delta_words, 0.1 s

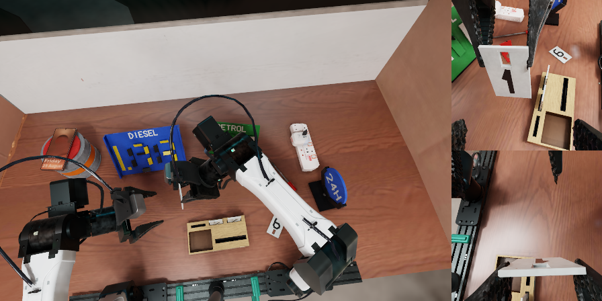R -119 609 182, -69 68 -25, -26 9 96, 43. L -190 601 140, 80 50 32, 37 0 -93, 71. Camera 878, -2 89 45, 100 2 0

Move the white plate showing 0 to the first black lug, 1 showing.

R left 9 up 24 near 19 tipaway 3 ccw 6 tipleft 6 close 11 L right 0 tipaway 0 open 1
